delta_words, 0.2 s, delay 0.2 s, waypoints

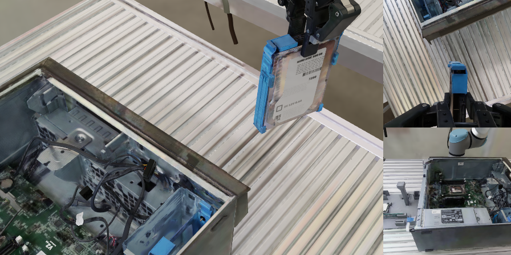R 142 405 518, 0 100 0, -45 0 89, 24. Camera 729, 0 74 67, 100 0 0

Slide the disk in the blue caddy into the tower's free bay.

R left 28 up 48 near 29 ccw 3 close 24
